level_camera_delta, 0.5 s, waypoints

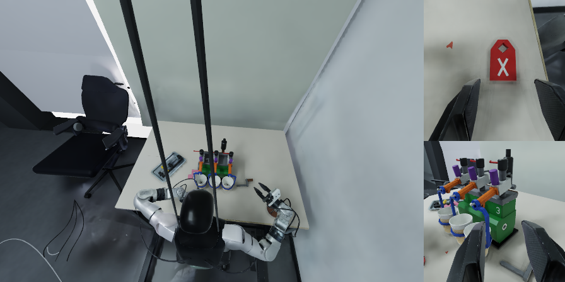R 262 808 350, -63 0 78, 78 1 63, 32. L -49 982 310, 69 71 -14, -18 -2 -98, 52. Camera 1026, 2 77 63, 100 -2 0

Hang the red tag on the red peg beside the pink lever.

R500500500500500500501 L531533498500501502501
